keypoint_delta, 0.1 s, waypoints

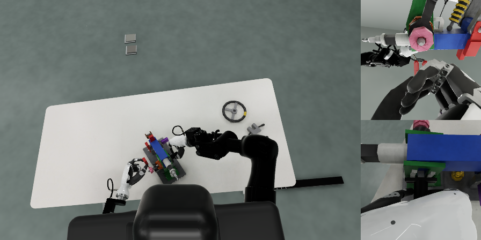R -47 1120 325, -37 77 -52, -51 30 81, 21, tips -36 125 220, -31 162 204, -40 120 159, -60 125 150, -80 130 142. L -168 1050 274, 75 -30 59, -52 30 80, 21, tips 36 126 222, 32 164 207, 41 123 159, 61 128 151, 82 135 145. Camera 1224, -1 91 41, 100 2 0

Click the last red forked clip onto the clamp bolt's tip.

R501501501489506516511493482t500499500i500499500m500500500l500500500 L499502499510494483489506516t500500500
